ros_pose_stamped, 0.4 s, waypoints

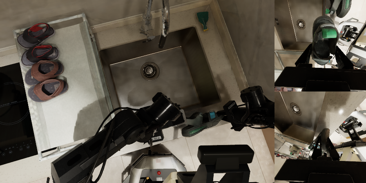R 300 -163 316, 6 35 -93, -85 -48 -23, 14. L 284 113 424, 10 -30 -95, -97 -23 -3, 64. Camera 295 194 1054, 14 -3 -99, -2 -100 3
right_pose: {position: {x: 0.2996, y: -0.1633, z: 0.3156}, orientation: {x: -0.857, y: 0.482, z: 0.064, w: 0.171}}
right_gripper: {position: 0.0143}
left_pose: {position: {x: 0.2839, y: 0.1126, z: 0.4240}, orientation: {x: 0.774, y: -0.613, z: 0.132, w: 0.086}}
left_gripper: {position: 0.0641}

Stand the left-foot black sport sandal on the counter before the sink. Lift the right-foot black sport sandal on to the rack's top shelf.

right_pose: {position: {x: 0.3019, y: -0.1277, z: 0.3186}, orientation: {x: -0.861, y: 0.384, z: -0.018, w: 0.331}}
right_gripper: {position: 0.0000}
left_pose: {position: {x: 0.3242, y: 0.2172, z: 0.4961}, orientation: {x: 0.765, y: -0.610, z: 0.194, w: 0.066}}
left_gripper: {position: 0.0238}
